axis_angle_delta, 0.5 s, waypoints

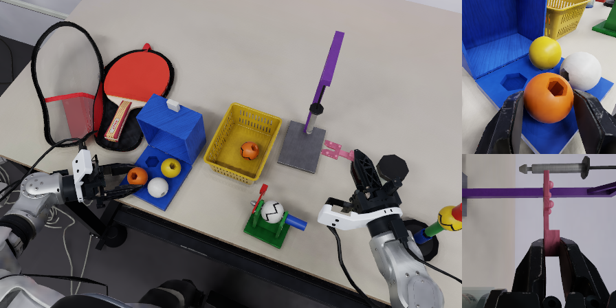R 415 -122 158, 80 60 0, 1 0 100, 12. L 266 246 28, 67 -71 -22, -72 -70 5, 40. Camera 74 -59 687, 43 21 -88, 44 -90 0

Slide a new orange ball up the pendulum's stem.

right position: 0.0 0.0 0.0; gripper: 0.0
left position: 0.1 -0.2 -0.1; rotation: 0.70 0.43 0.57 0.1; gripper: 3.3
